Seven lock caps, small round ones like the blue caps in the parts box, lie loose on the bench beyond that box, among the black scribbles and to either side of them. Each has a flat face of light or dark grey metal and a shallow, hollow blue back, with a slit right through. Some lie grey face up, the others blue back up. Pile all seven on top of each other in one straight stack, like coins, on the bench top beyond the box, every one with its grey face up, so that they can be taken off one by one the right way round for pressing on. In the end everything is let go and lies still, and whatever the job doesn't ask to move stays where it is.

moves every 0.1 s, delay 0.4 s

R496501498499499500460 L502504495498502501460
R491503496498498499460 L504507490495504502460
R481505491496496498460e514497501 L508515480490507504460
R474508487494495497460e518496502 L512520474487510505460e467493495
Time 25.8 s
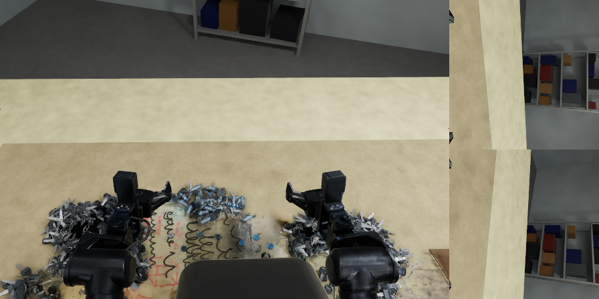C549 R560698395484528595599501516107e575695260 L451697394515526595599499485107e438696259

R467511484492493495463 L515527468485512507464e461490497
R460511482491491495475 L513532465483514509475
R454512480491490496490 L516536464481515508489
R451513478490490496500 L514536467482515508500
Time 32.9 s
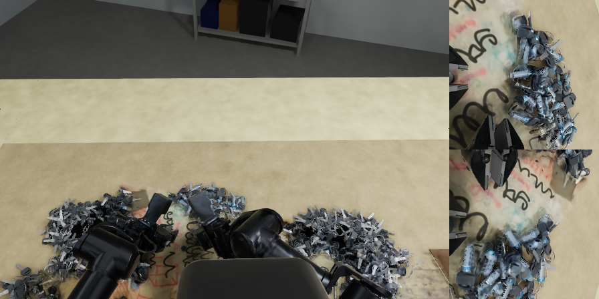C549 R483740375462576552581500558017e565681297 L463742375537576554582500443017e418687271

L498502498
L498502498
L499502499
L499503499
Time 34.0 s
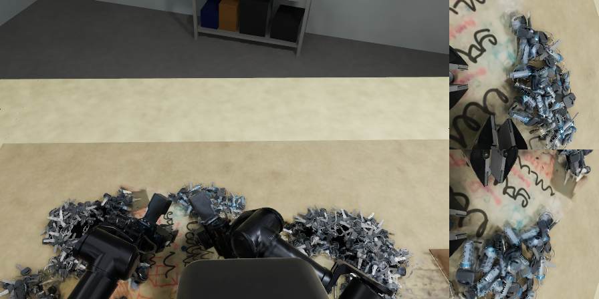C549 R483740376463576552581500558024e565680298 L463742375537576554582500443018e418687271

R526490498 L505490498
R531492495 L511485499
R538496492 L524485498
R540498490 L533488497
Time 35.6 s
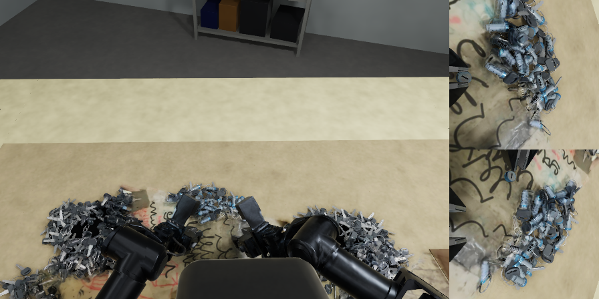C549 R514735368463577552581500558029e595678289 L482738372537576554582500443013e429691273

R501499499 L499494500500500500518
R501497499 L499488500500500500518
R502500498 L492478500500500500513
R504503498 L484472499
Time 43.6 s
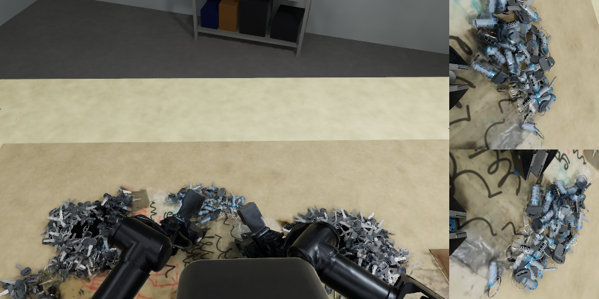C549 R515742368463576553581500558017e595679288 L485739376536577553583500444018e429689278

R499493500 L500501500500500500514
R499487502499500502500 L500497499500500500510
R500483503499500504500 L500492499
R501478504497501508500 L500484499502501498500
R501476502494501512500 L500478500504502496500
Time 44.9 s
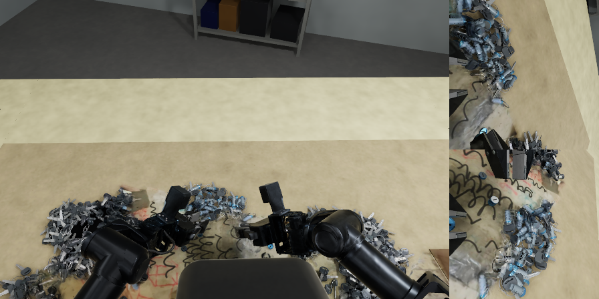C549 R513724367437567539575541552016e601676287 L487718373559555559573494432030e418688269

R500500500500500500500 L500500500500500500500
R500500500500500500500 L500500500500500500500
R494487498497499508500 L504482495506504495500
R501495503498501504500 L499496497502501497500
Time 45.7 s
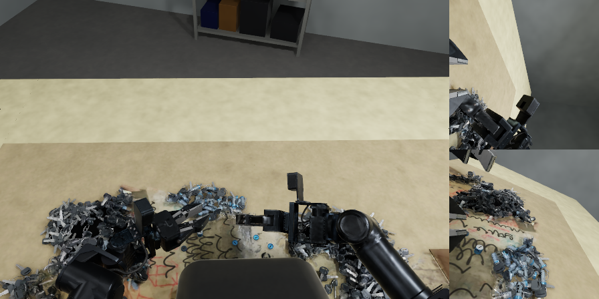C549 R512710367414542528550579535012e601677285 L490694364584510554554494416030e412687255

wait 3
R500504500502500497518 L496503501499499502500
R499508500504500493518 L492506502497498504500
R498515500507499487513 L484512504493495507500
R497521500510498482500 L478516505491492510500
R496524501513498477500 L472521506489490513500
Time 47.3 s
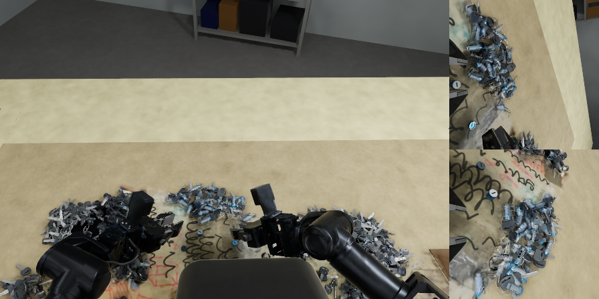C549 R511729369448573545581524554029e596678288 L468715368556555562577493436030e407683259

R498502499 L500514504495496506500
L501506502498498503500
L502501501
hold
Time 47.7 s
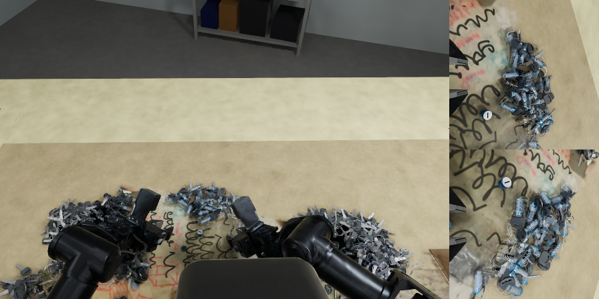C549 R510736368462576552581501558029e592679290 L460727370536574557586498449030e411684267

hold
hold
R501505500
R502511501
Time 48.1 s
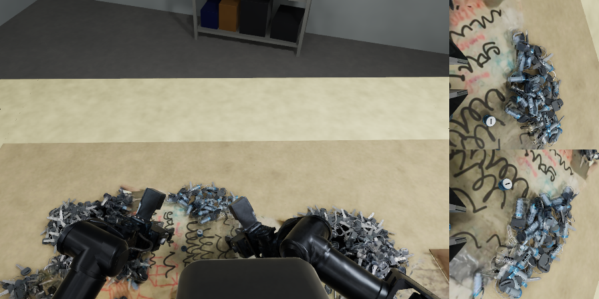C549 R509736368462576552581500558029e591680290 L460729371531577556587500451030e414685270

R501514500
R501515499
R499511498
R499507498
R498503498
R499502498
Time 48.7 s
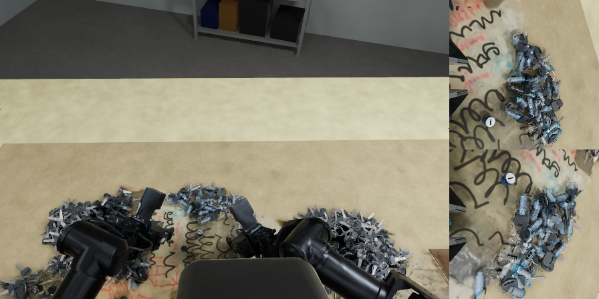C549 R510739369463576553581499558029e591680290 L460729371531577556587500451030e414685270

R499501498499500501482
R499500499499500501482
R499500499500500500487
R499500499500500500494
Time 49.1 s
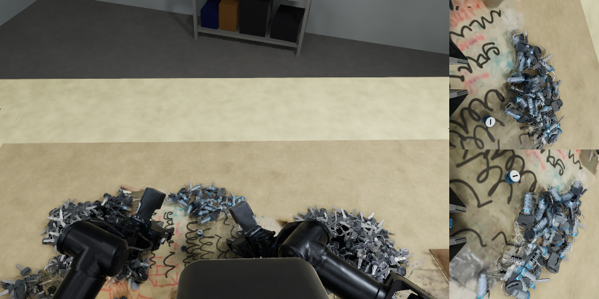C549 R510741369463576553581499558029e591680289 L460729371531577556587500451030e414685270

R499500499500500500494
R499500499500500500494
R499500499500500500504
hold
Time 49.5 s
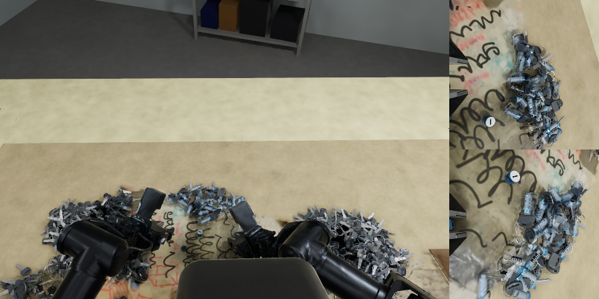C549 R510741369463577552581500558017e591680289 L460729371531577556587500451030e414685270

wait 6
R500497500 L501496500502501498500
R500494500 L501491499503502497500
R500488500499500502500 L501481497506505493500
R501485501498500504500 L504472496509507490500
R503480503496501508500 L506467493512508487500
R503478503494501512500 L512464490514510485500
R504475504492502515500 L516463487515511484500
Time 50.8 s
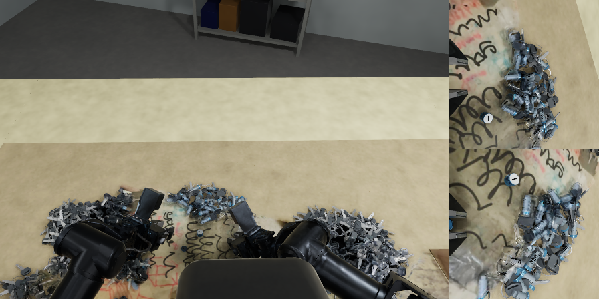C549 R509740368462577552581501558017e591680289 L461726371536574557586498449030e412685268

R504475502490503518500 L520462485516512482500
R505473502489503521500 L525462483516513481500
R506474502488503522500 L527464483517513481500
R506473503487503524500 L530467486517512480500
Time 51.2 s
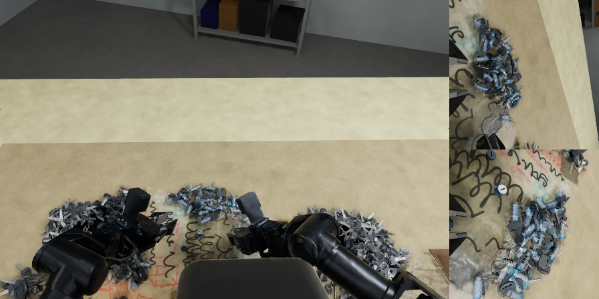C549 R509732368452575546580516557017e594679289 L466711369557553563577493437030e406683258

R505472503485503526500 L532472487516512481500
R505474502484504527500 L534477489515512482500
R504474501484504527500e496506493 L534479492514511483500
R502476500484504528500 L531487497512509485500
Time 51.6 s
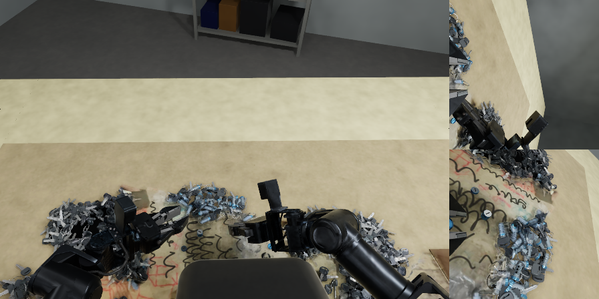C549 R509721367431563536571550550017e598678287 L478694363579517559560492421030e407684250

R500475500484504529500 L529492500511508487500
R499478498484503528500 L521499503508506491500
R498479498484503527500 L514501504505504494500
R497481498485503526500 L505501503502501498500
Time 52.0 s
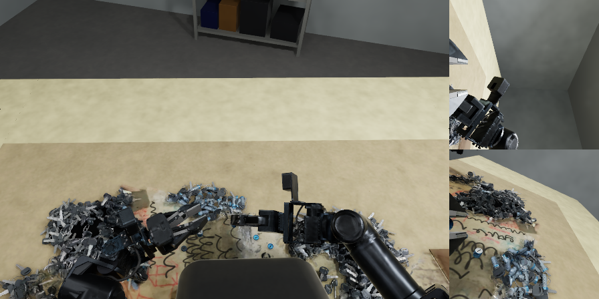C549 R509708367412538527546583533017e598679285 L491684358588485544544496411030e418690251

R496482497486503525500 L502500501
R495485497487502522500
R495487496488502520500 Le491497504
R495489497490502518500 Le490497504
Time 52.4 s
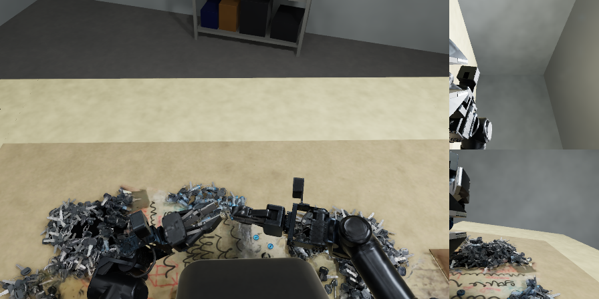C549 R508698366404506526509599511017e594682283 L498684359589470535537501407030e427693257

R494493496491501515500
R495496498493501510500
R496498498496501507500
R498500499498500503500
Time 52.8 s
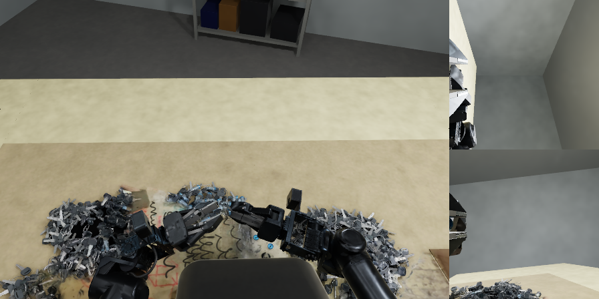C549 R506691364407480530478597494017e589686281 L499684359588470536538501407030e427693258

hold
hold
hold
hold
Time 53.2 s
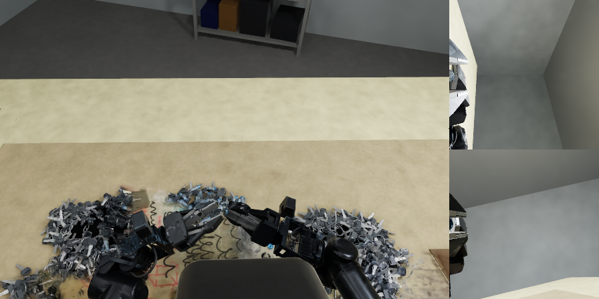C549 R504689363410470533465593487017e585688279 L499684359589470536537501407030e426693258

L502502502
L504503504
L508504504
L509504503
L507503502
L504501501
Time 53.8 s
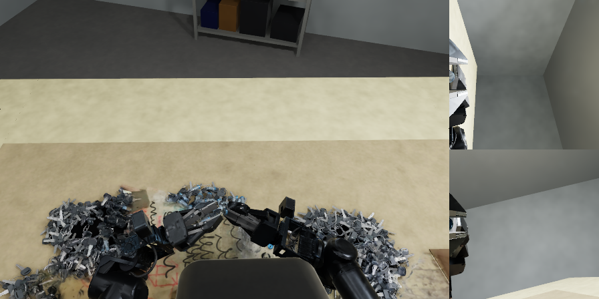C549 R504689363410470533464592486017e585688279 L499684359589470536538501407030e426693259

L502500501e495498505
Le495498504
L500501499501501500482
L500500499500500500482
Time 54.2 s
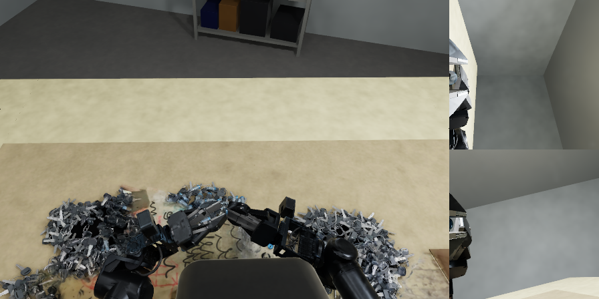C549 R504689363410470533465592486017e585688279 L501685360589470536538501407030e428693260

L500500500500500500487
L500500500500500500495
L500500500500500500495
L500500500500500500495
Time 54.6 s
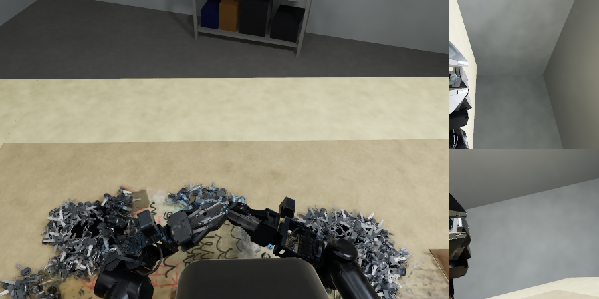C549 R504689363410470533464592486017e585688279 L502685361589470535537501407021e427693261

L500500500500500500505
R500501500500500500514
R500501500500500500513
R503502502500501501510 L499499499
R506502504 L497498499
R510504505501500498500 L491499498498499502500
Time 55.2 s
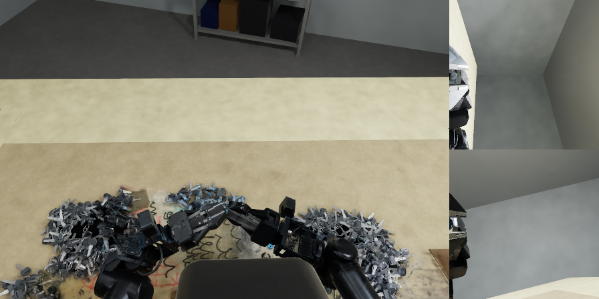C549 R504689363410470533465593486019e585688279 L502686360589470535537501407017e427693261

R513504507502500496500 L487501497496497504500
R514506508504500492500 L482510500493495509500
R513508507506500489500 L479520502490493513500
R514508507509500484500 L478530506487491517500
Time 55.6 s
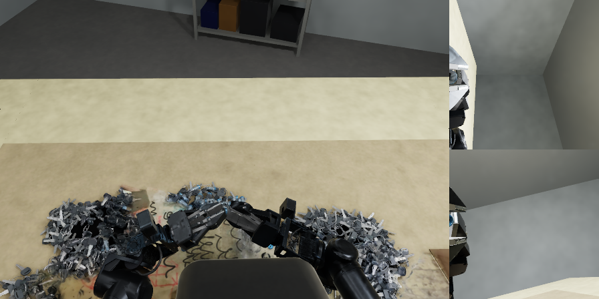C549 R505690363410470533464592486029e585687279 L501685360589470536538501407017e425692260

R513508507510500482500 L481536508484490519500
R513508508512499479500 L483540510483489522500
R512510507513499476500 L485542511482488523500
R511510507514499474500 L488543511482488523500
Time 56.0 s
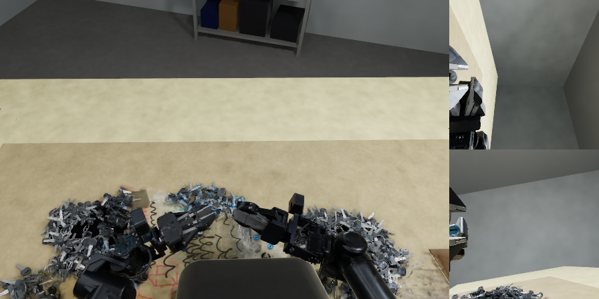C549 R510694365407481530478597492029e590685282 L493691362588488546546496411017e417689257

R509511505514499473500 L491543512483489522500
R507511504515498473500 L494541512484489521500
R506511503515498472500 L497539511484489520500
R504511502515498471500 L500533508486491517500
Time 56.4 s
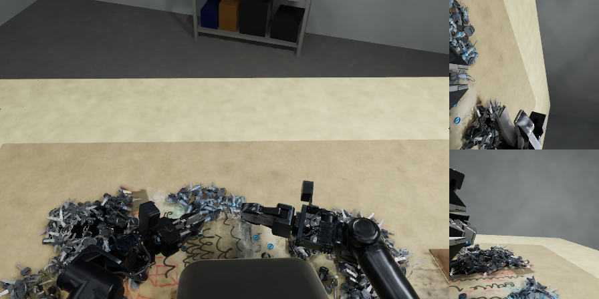C549 R515700368404508528510599508029e596681283 L486710367575529559564491423017e410686257

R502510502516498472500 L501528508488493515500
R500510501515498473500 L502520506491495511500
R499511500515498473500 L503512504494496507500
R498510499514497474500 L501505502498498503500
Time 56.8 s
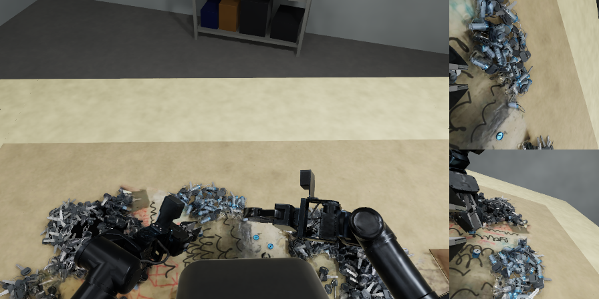C549 R518707369414541531549583527029e601677284 L482728370551564558578495437017e415687268

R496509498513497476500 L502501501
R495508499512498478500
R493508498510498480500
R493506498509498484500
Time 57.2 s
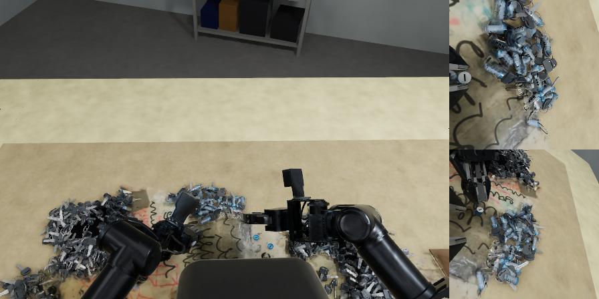C549 R520713370436565541576549542029e602676286 L482736372537576553583500444017e423688276

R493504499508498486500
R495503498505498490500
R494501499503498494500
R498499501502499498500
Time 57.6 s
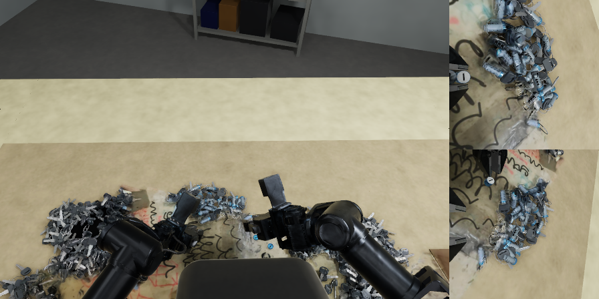C549 R520718370458575551586515549029e599676288 L482736372537576553583500444017e424688276

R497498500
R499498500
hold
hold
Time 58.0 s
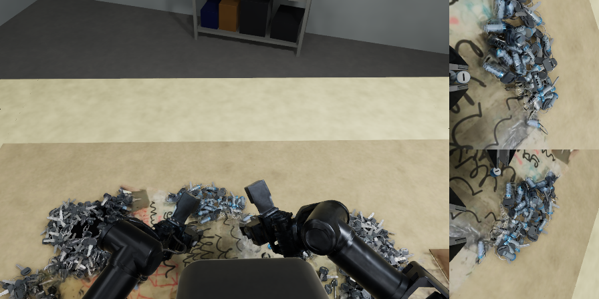C549 R519719369467577555586500551029e597676290 L482736372537576553583500444017e424688276

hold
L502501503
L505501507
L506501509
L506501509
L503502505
